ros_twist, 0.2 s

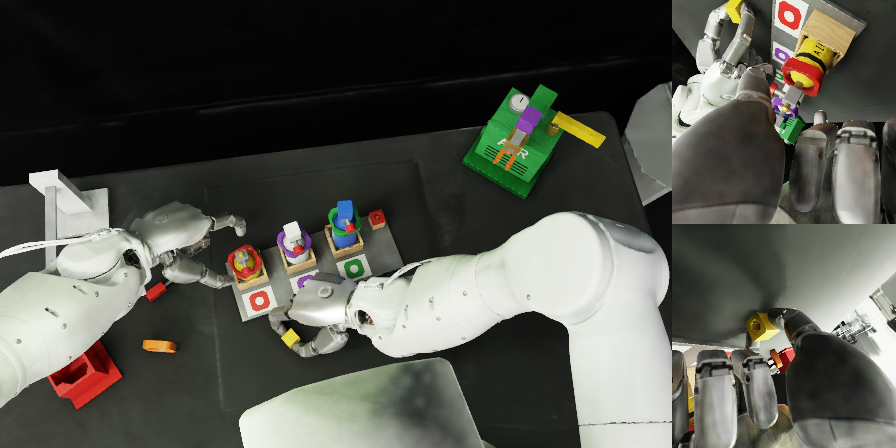R 333 71 10, -24 43 -87, -88 -48 0, 18, tips -49 -82 196, -48 -109 197, -27 -76 100, -7 -79 93, 14 -82 84. L 467 142 98, -18 -47 -86, 94 -34 -1, 67, tips -55 57 198, -53 136 199, -26 77 98, -6 78 94, 16 80 88. Camera 170 25 1028, 32 -6 -94, -18 -98 0

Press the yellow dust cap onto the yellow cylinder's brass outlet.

right_twist: {linear: {x: -0.001, y: 0.001, z: 0.046}, angular: {x: 0.00, y: 0.00, z: 0.00}}
right_gripper: {position: 0.000}
right_thumb: {thumb_x: 0.000, thumb_y: 0.000, thumb_z: 0.000}
right_index: {index_x: 0.000, index_y: 0.000, index_z: 0.000}
right_middle: {middle_x: 0.000, middle_y: 0.000, middle_z: 0.000}
right_ring: {ring_x: 0.000, ring_y: 0.000, ring_z: 0.000}
right_little: {little_x: 0.000, little_y: 0.000, little_z: 0.000}
left_twist: {linear: {x: 0.000, y: 0.000, z: 0.000}, angular: {x: 0.00, y: 0.00, z: 0.00}}
left_gripper: {position: 0.069}
left_thumb: {thumb_x: 0.000, thumb_y: 0.000, thumb_z: 0.000}
left_index: {index_x: 0.000, index_y: 0.000, index_z: 0.000}
left_middle: {middle_x: 0.000, middle_y: 0.000, middle_z: 0.000}
left_ring: {ring_x: 0.000, ring_y: 0.000, ring_z: 0.000}
left_little: {little_x: 0.000, little_y: 0.000, little_z: 0.000}
